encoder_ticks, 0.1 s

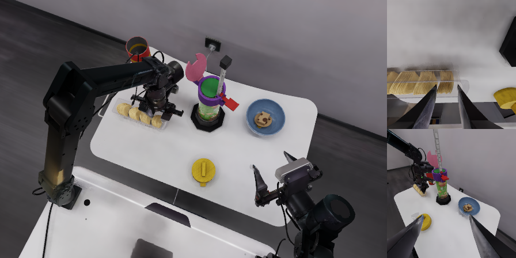R joints -5 40 22 -9 -45 -22, 257 -211 242, 69 64 -34, 68 -73 0, 87. L joints -22 125 88 -60 3 -22, 327 152 48, -21 0 -98, -1 -100 1, 38. Camera 75 -68 912, 28 10 -95, 34 -94 0
1993,2503,2302,1943,1532,1795,87,1795,3468,3044,1361,2081,1797,38

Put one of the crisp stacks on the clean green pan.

1993,2503,2302,1943,1532,1795,88,1794,3478,3038,1375,2081,1797,38
